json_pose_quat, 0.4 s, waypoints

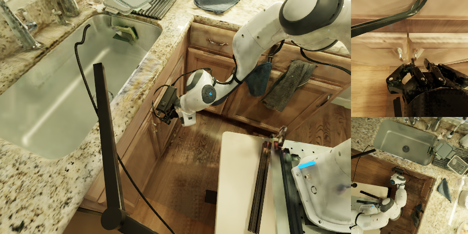R 584 -244 -282, 56 -13 -82, -20 -98 1, 39. Camera 434 240 520, 10 -52 -85, -98 -19 0
{"arm": {"position": [0.584, -0.244, -0.282], "rotation": [0.036, 0.948, -0.095, 0.301], "gripper": 0.039}}

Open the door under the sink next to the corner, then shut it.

{"arm": {"position": [0.593, -0.237, -0.296], "rotation": [0.029, 0.953, -0.095, 0.287], "gripper": 0.038}}
